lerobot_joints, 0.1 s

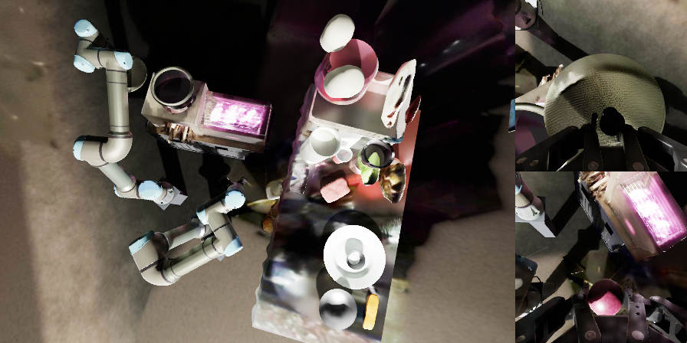R joints 70 -118 93 -70 -75 72, 330 -159 453, 16 22 -96, 99 -4 16, 50. L joints 125 -71 45 -64 -90 35, 413 698 467, 0 0 -100, 0 100 0, 27. Camera 288 -337 1716, 13 11 -98, 64 -76 0
{"right_j1.pos": 69.6, "right_j2.pos": -117.6, "right_j3.pos": 92.6, "right_j4.pos": -69.6, "right_j5.pos": -75.4, "right_j6.pos": 72.3, "right_grip.pos": 57, "left_j1.pos": 124.9, "left_j2.pos": -70.6, "left_j3.pos": 44.7, "left_j4.pos": -64.4, "left_j5.pos": -90.3, "left_j6.pos": 35.4, "left_grip.pos": 31}

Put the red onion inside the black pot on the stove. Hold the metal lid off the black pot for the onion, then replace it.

{"right_j1.pos": 83.5, "right_j2.pos": -113.8, "right_j3.pos": 93.4, "right_j4.pos": -78.7, "right_j5.pos": -74.9, "right_j6.pos": 91.0, "right_grip.pos": 12, "left_j1.pos": 124.9, "left_j2.pos": -70.6, "left_j3.pos": 44.8, "left_j4.pos": -64.4, "left_j5.pos": -90.3, "left_j6.pos": 35.4, "left_grip.pos": 0}
